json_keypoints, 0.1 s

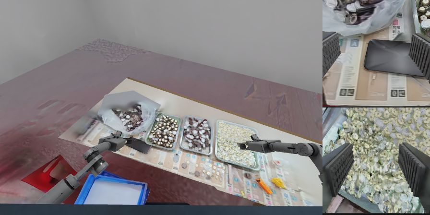R 466 -486 131, 53 9 -84, 21 -98 3, 49. L 511 215 122, 67 -18 -72, -27 -96 -1, 69. Base. Camera 59 -3 870, 68 0 -73, 1 -100 1
{"right": {"points": [402.7, -496.7, 231.9, 458.7, -452.9, 129.4, 473.3, -519.8, 131.7]}, "left": {"points": [430.9, 237.0, 208.3, 499.2, 172.5, 121.5, 523.7, 258.0, 122.7]}, "base": [0.0, 0.0, 0.000]}

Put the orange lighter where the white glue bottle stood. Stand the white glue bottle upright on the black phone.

{"right": {"points": [373.5, -512.4, 229.0, 419.4, -467.3, 121.9, 438.0, -534.4, 124.2]}, "left": {"points": [409.2, 191.5, 206.6, 472.4, 121.6, 119.3, 502.7, 207.9, 120.1]}, "base": [-0.1, -0.1, 0.000]}
